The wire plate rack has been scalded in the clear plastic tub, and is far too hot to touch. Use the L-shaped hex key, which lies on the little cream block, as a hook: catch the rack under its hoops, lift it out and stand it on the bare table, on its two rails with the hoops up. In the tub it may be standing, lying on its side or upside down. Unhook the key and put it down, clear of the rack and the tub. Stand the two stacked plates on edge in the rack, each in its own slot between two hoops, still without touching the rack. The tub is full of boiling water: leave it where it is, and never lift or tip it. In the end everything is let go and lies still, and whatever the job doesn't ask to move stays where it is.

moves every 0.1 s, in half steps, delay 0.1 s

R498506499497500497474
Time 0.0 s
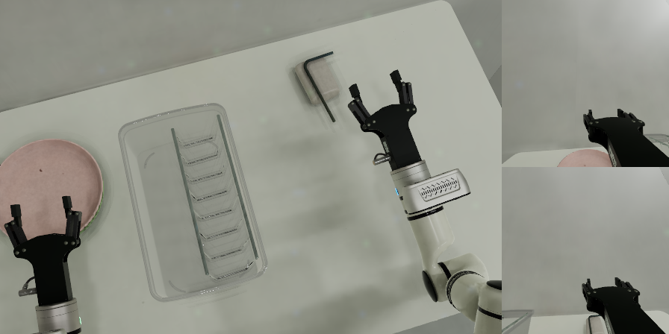C568 R546708370464475590592505538067e577681273 L421704314481471594598498519068e439679219

R496512499496502492474
R497524497491502484484
R496532494488504479500
R494544492484504471500
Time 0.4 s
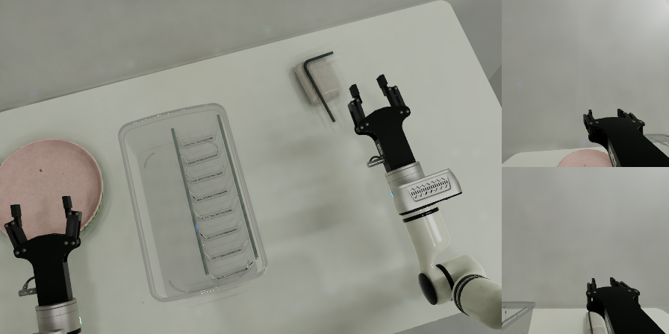C568 R544711369463481591593499537042e585680271 L421704314481471594598498519068e439679219

R490552492479506468500
R492558491478508465500
R489560490476508464500
R485562489474506464500
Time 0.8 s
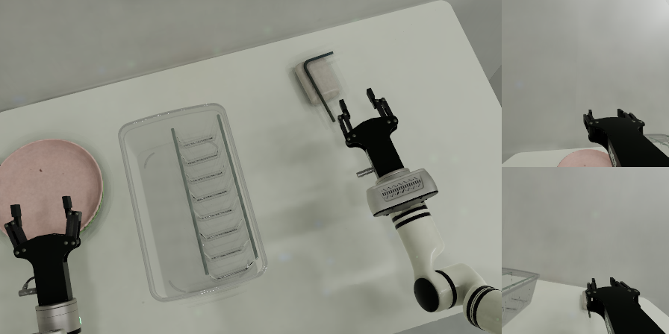C568 R541722367465503594591479534042e593680265 L421704314481471594598498519068e439679219

R484562486476506464500
R480562485477508467500
R476560483476508471500
R475550485480506478500e460514482
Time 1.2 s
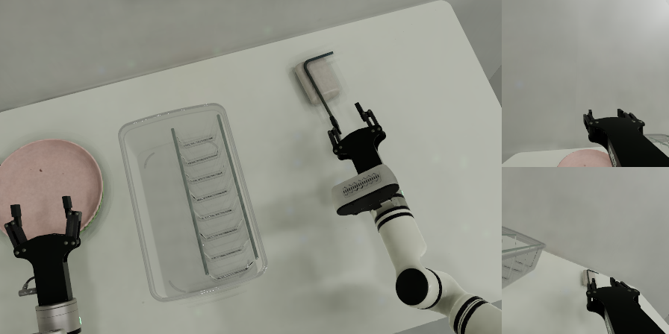C568 R538733366475526593583457535042e591682257 L421704314481471594598498519068e439679219

R477540486484506486500e472508503
R487524494489504488500
R491516497492504493500
R496508499
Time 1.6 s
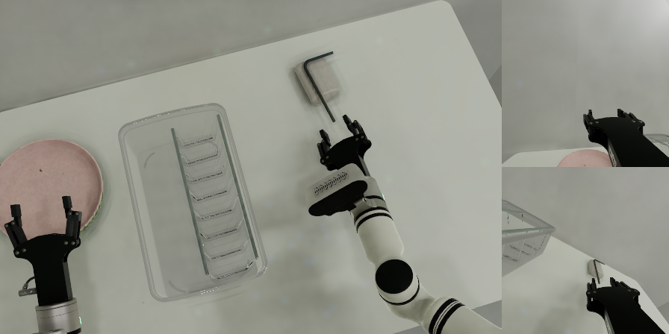C568 R535741363482538591578450537042e585684256 L421704314481471594598498519068e439679219

R496502499e505498510
Re509496511
R503498503
hold
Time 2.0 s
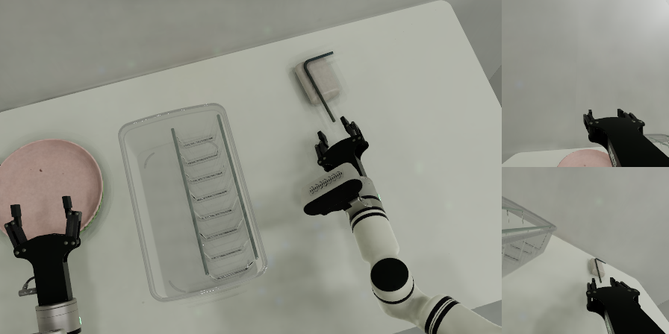C568 R534742363483540590578450537042e584684257 L421704314481471594598498519068e439679219

hold
hold
hold
R499504508500500500485
R499510516500500500485
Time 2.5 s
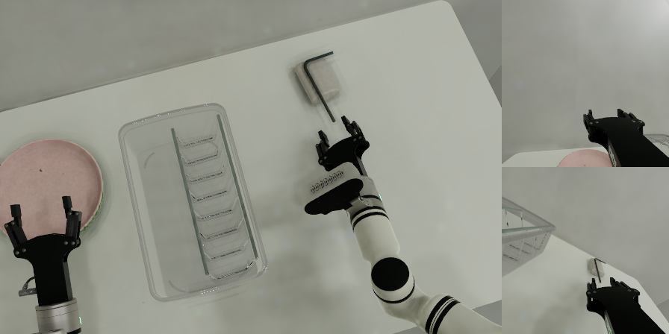C568 R535742364483540590578450537040e584684258 L421704314481471594598498519068e439679219

R497518535500498500491
R493522546e484488566
R492518548503498499489e479486569
R495514547503500497489
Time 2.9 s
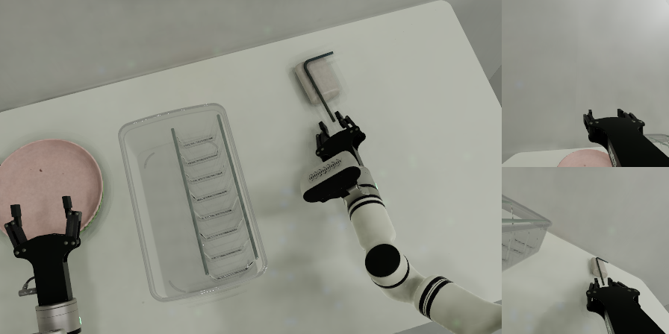C568 R534746370482540590579452537026e581683265 L421704314481471594598498519068e439679219

R495508532503498497493
R490502518
R494502506501498498481
R497500501501500498481
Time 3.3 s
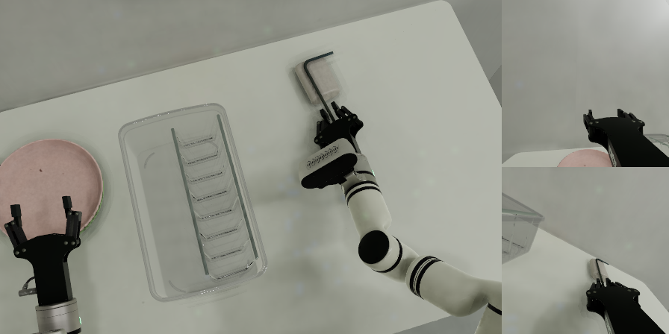C568 R534748376482539590579450537013e578681272 L421704314481471594598498519068e439679219

R496500499500500500492
R498500499500500500495
R500500500500500500495
R500500500500500500495
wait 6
R501492498
R501484498
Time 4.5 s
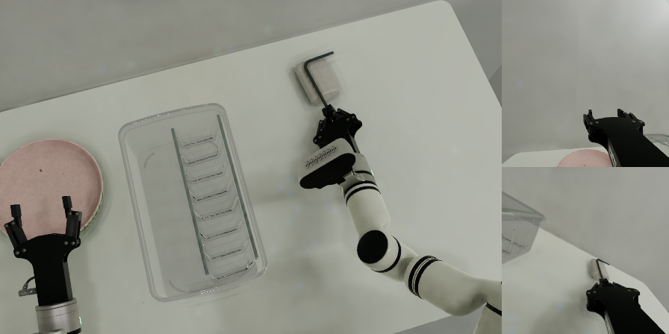C568 R533748376482539590578450537005e578681272 L421704314481471594598498519068e439679219

R498468489496500501495
R496454482491500501495
R482438466485500506495e549492491
R476430454480500504495e552482515
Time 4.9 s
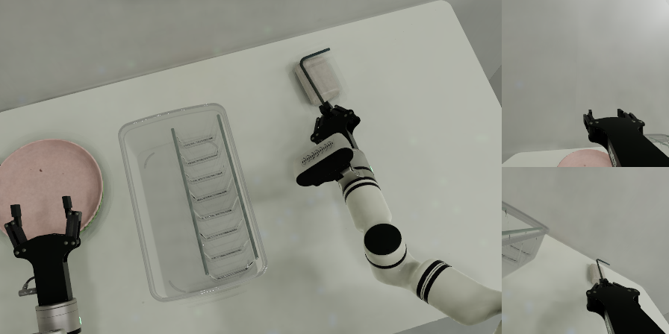C568 R530739373481543589577450540005e582682269 L421704314481471594598498519068e439679219

R462426443473498504495
R455424438469498504495
R442420434467494504495
R440418435468494502495
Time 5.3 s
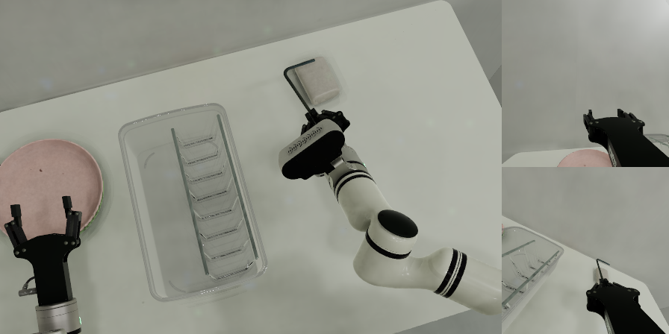C568 R522724361479559578577461550005e587677275 L421704314481471594598498519068e439679219

R438422435468494502495e443462582
R432426433468492502495e428454583
R434436438468492500495
R434444438468492500495
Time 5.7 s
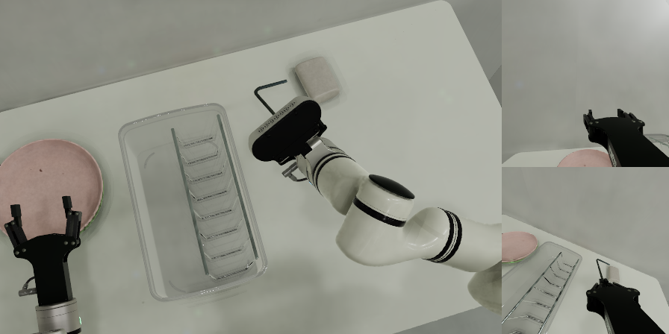C568 R510709348476576561576476561005e576670290 L421704314481471594598498519068e439679219

R429462434468490502495
R431472436468490502495
R435482436466492499495e437450529
R434484438468492500495e445448526
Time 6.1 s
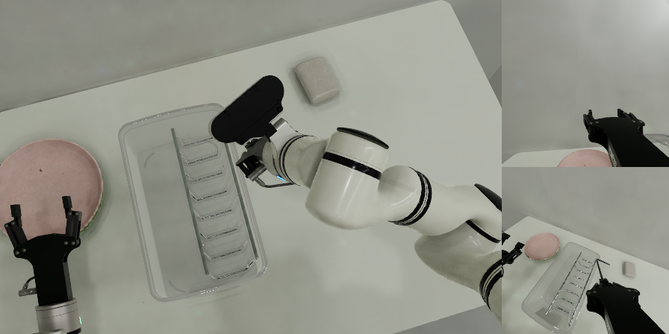C568 R496701335472588540573492568005e560662298 L421704314481471594598498519068e439679219

R436486445468492500495
R438486447468494502495
R435490442468492502495
R437492443470492502495
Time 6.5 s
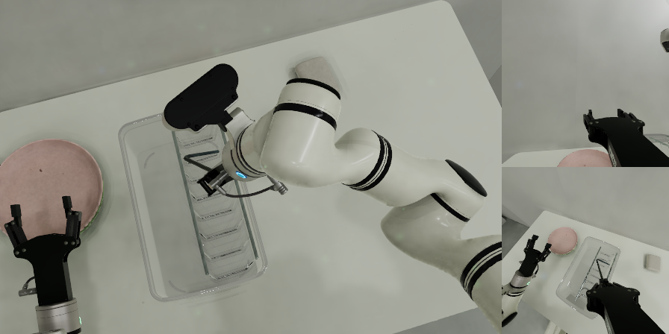C568 R484699323471594516570509571005e549652301 L421704314481471594598498519068e439679219

R446494452474494502495e465458505
R454496461478496501495e471460505
R468494481485498499495
R479494487491498501495
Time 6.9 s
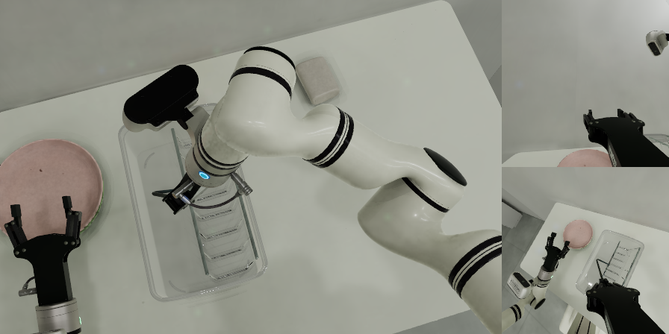C568 R474698314470595498567523571005e542646301 L421704314481471594598498519068e439679219

R489496494
R496498499
hold
hold
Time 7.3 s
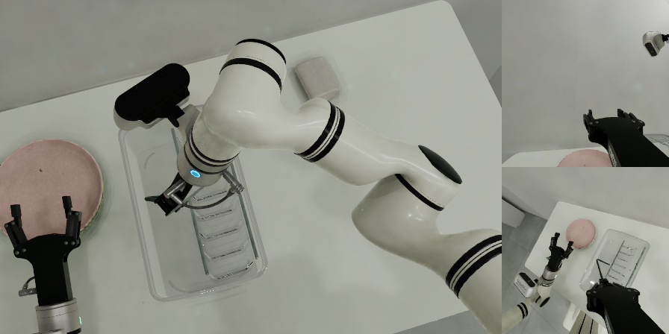C568 R472698313470595495566525571005e540644301 L421704314481471594598498519068e439679219

R497508501
R497516501
R498530499501500496495
R499542502
R502540501506500489495
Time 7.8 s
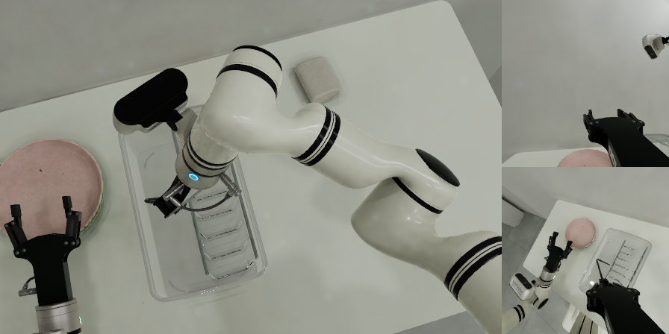C568 R471702313470595495566524571005e539645300 L421704314481471594598498519068e439679219

R508534501508500484495
R511522498514500477495
R516516497518502472495
R515510494518500470495e454460480
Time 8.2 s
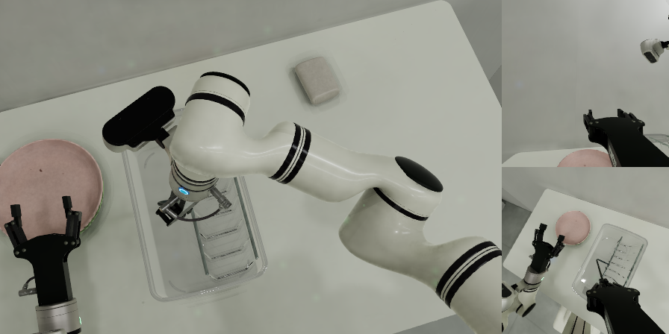C568 R473708313483599502569510571005e535644297 L421704314481471594598498519068e439679219

R512508496518500472495e451458475
R501494496513500481495
R497486497510500484495
R494480498508500490495
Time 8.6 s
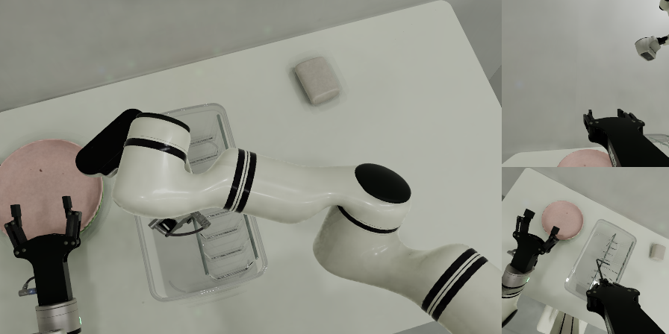C568 R475709312499599512570492571005e526637293 L421704314481471594598498519068e439679219

R491474497506500496495
R496474499503500497495
R502476501502500494495
R509484505502500494495
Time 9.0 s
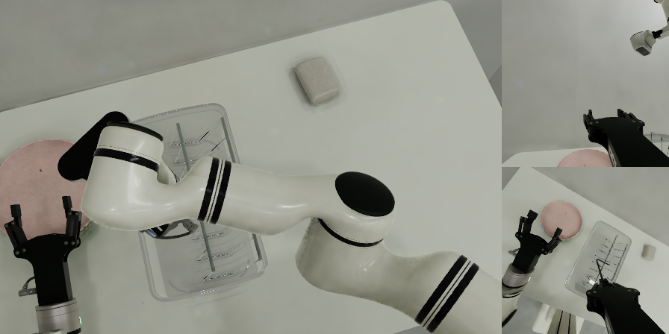C568 R474704311505599515569485571005e521631289 L421704314481471594598498519068e439679219

R513490506504500495495
R518502510504500495495
R521510513504502493495
R523516512502502494495e508500509
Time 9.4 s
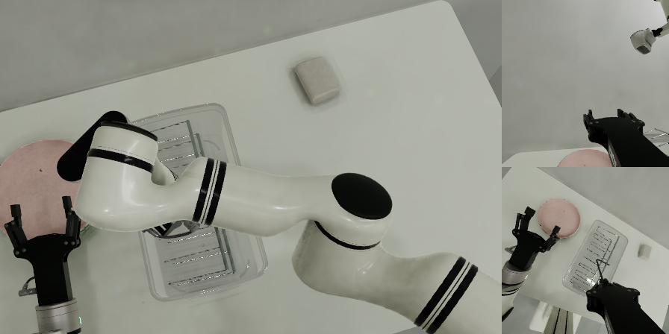C568 R477704311509598517568482571005e520630288 L421704314481471594598498519068e439679219

R520518509501500496495e511504512
R515518507
R516520510501502496495
R515524511
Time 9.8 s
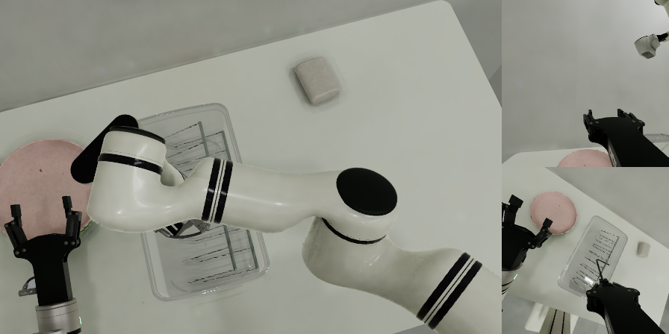C568 R480707312511598517568480571005e522632290 L421704314481471594598498519068e439679219

R512528508
R506526506499500504495
R501522504498500506495
R490512505494500511495
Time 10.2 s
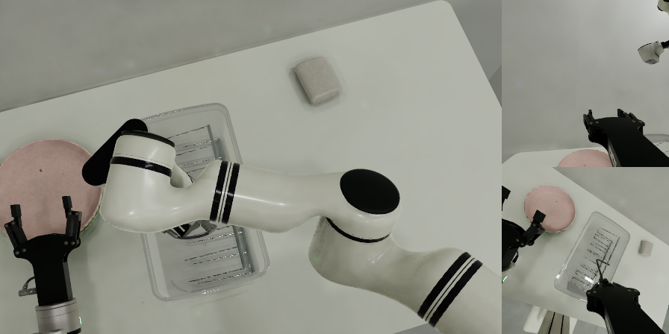C568 R482713313511598516568481571005e524635291 L421704314481471594598498519068e439679219

R477504505489498513495
R469498504487498514495e508484513
R463492502486500516495
R468478502489498515495
